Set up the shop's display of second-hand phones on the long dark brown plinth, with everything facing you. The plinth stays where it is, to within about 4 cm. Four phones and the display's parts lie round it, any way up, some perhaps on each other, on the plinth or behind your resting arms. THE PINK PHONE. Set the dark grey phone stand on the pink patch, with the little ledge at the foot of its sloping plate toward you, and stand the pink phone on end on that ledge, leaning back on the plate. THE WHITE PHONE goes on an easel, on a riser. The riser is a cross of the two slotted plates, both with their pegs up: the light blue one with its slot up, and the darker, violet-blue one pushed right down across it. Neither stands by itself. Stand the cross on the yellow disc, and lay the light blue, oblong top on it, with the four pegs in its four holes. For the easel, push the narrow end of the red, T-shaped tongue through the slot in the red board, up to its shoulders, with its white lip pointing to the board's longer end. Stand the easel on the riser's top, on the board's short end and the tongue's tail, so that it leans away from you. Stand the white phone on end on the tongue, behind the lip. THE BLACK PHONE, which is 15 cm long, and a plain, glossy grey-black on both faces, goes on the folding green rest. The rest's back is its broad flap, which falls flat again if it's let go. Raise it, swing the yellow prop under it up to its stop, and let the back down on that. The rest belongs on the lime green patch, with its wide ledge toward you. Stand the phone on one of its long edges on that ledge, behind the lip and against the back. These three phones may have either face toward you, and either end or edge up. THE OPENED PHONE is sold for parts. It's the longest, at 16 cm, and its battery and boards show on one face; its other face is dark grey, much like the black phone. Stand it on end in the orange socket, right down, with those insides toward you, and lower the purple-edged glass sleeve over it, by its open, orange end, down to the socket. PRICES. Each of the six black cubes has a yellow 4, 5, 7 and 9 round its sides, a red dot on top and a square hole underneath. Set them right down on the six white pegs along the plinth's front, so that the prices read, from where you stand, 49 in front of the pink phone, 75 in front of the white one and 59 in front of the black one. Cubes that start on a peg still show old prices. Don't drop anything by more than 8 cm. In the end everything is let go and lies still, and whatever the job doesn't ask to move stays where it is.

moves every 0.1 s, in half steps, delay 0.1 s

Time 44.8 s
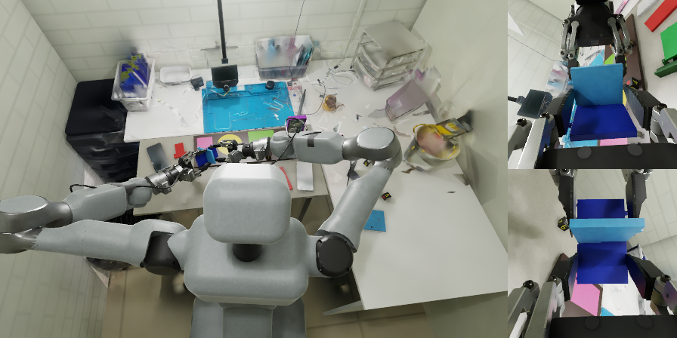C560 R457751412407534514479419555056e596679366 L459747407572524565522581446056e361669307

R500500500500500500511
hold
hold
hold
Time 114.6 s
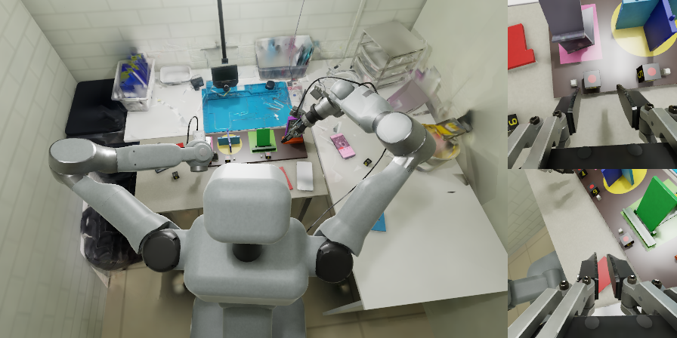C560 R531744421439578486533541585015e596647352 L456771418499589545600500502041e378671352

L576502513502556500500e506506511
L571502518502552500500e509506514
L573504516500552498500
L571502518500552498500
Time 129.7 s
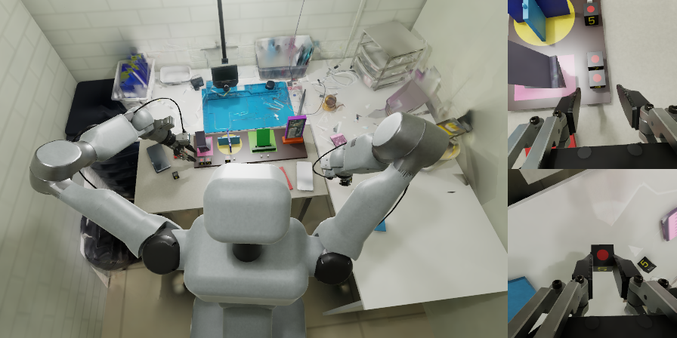C560 R600775395536590526521465591024e585625337 L440771421548588505510500401041e373664342

R376494552524532538490e497502507
R379494549523532534490
R376498542522532536490
R371500540522530538490
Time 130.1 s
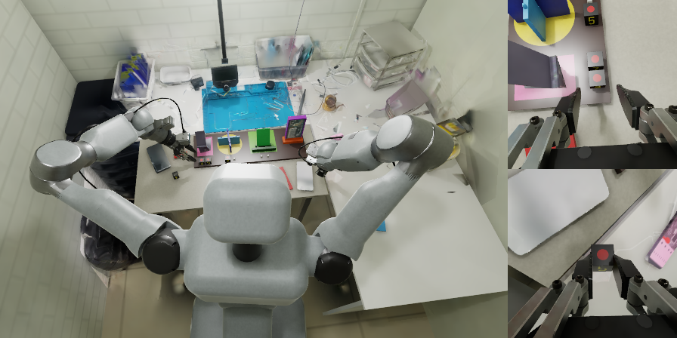C560 R575774406519592536554460574024e588627337 L440771421548588505510500401041e373664342

R373500540522532538490
R373500538522532538490e512540540
R373500538522530538490
R373502536520530539490
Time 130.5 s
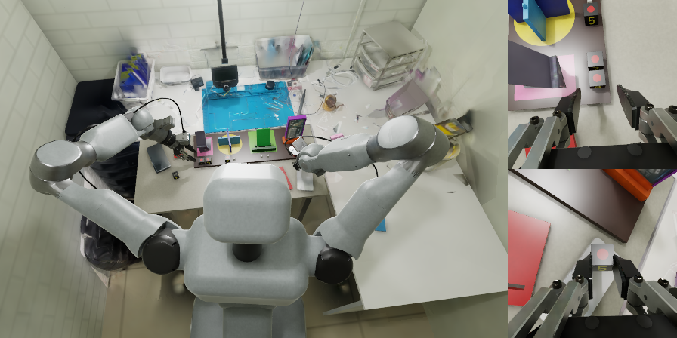C560 R550773416505587549581468549024e592635344 L440771421548588505510500401041e373664342

R373502536520532539490
R371502539520532539490
R377502535520530537490
R382502534519528535490
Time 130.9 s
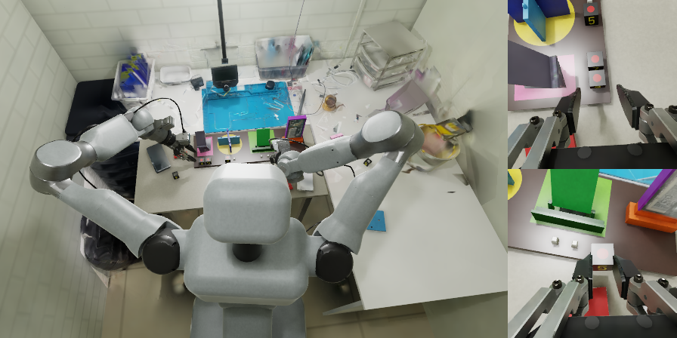C560 R526772425496577563597487522024e588647357 L440771421548588505510500401041e373664342

R418520521511518522490e467570558
R456540507504508511490e482562540
R484528503501502506490
R493512497
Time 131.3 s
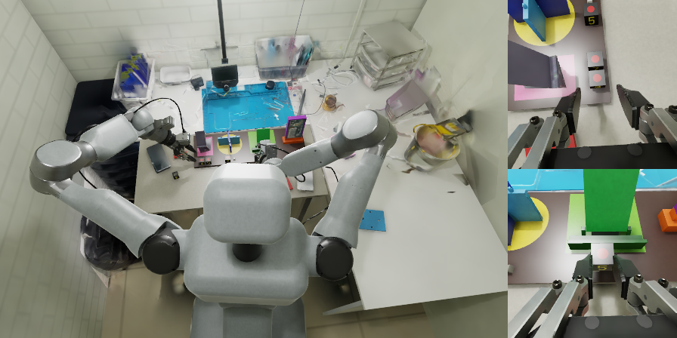C560 R512776429493571570599500510024e582658368 L440771421548588505510500401041e373664342

hold
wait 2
R498510498
R497518496
R499516496
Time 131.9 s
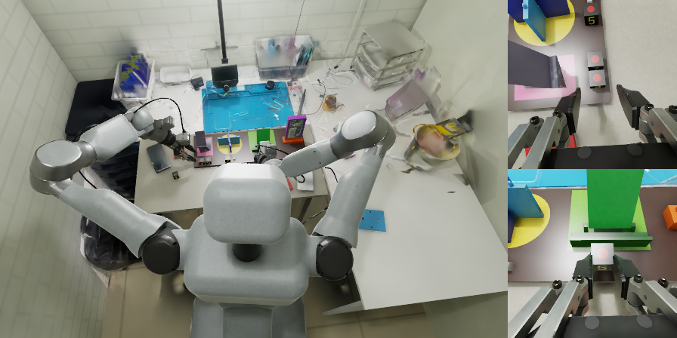C560 R512777429492571570599500511024e582660368 L440771421548588505510500401041e373664342

R498512498
R498512500
R500512500e509522504
R500512500e511524504
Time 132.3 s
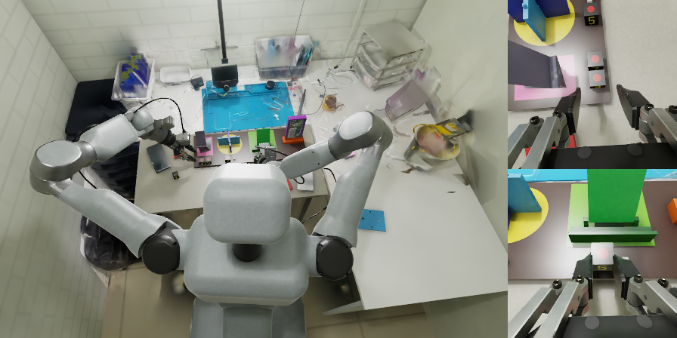C560 R512780429492571570599500511024e581662370 L440771421548588505510500401041e373664342

R500516498
R500512500
R500506500
hold
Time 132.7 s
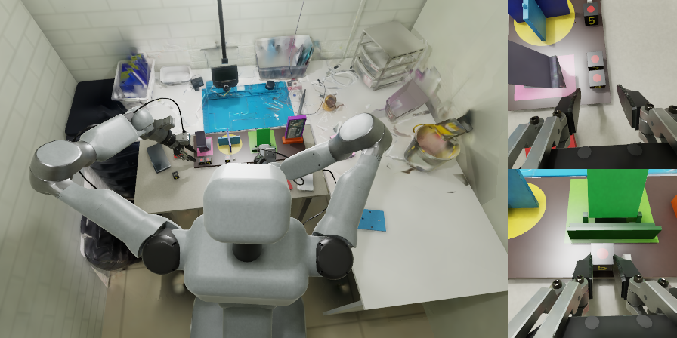C560 R512782429492571570599500511024e582665370 L440771421548588505510500401041e373664342

hold
hold
R500500500498502500514 L500500500500500502519
R500500500498502500512 L500500500500500502519
R500500500500500500510 L502500500500500500513
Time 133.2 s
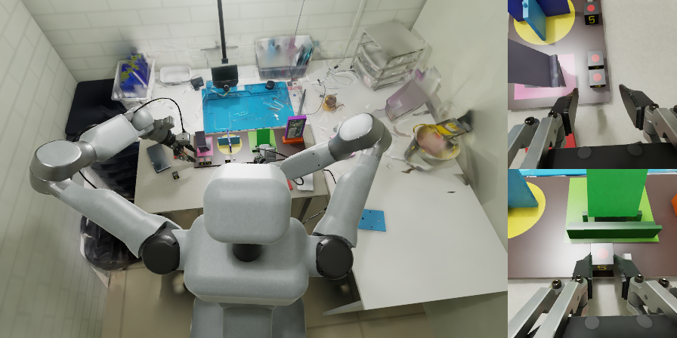C560 R512782429493572569599500510028e582665370 L439771421548588505510500401052e373664342

hold
hold
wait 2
R501488485 L483502489499496504500
R501474475 L467504478498490509500
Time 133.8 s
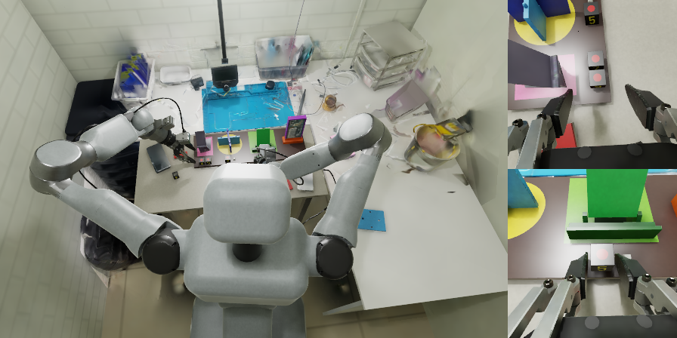C560 R512782428493572569599500510034e583665370 L439771420547588505511500401060e373663341

R501456463 L443502463497482515500
R501444455 L426504450496478519500
R532448477506494501500 L423502444496478519500
R562454504511490504500e586480440 L426502446496478519500
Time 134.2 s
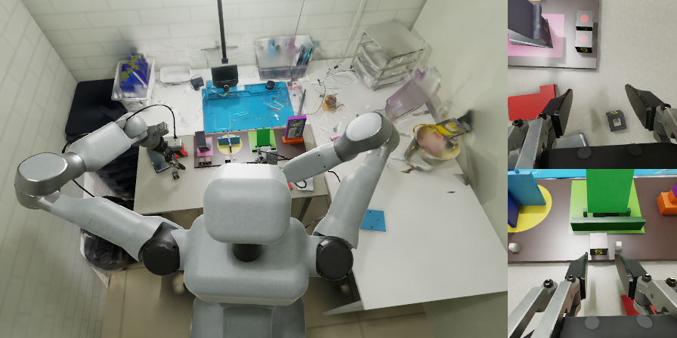C560 R513774421492571570599501511034e587660366 L425773412535593508524499403060e368664331

R569472510509496502500e582492442 L443500459497482515500
R550482506506498501500 L461500469498488511500
R523488503 L482498483499494506500
R511496502 L497498495e501492496
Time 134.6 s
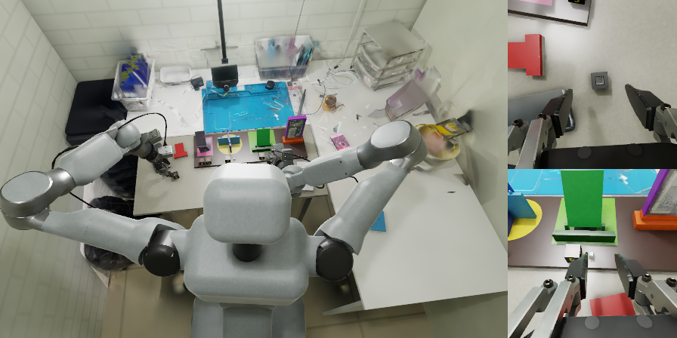C560 R524769423488567573599501515034e599657357 L414774405523597509536500407060e363666320

Le504490501
hold
hold
hold
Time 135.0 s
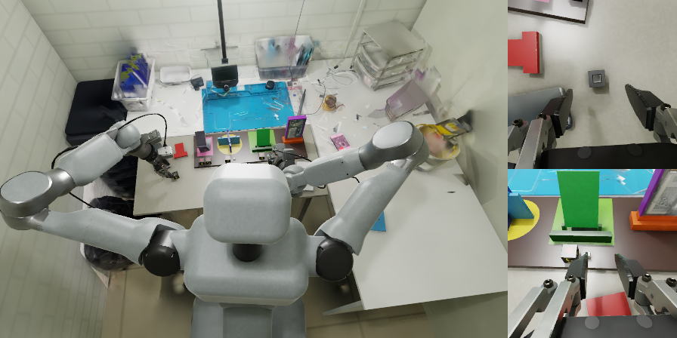C560 R525769423488567574599501515034e600657356 L414774404523597509536500407060e364665320

L507516503500500500482
L511532504500500498482
L510538500500500498487
L506530501e511486522
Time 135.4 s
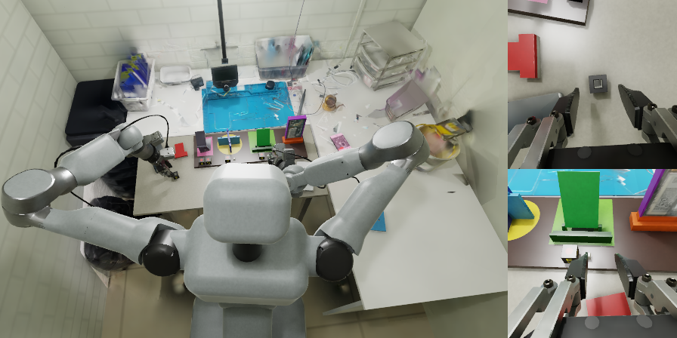C560 R525768423488567574599501515034e600657356 L416777405524597510536501407044e364665322

L506522499e515478523
L500520498
L502520498
L502518500
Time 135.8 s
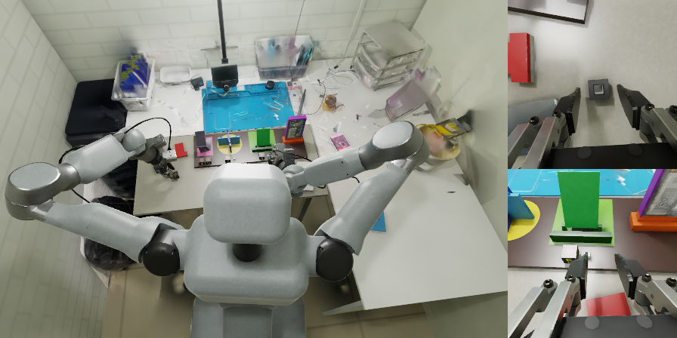C560 R525768423488567574599501515034e600657356 L417782405524597510536501407042e366663325

L502516500
L502516502e512486520
L502512502e514482520
L495508497
